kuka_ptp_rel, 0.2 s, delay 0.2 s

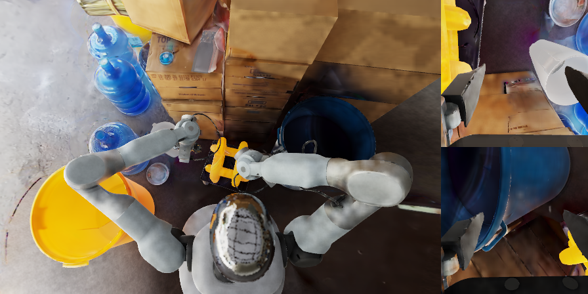R joints -86 -71 76 131 8 43 -72, 326 -212 589, 26 -51 -82, -51 65 -57, 76. L joints -63 -48 97 -111 2 -36 70, 414 202 479, 6 13 -99, 15 98 14, 75. Camera 77 39 1565, 31 0 -95, -3 -100 -1

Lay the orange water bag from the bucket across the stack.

END
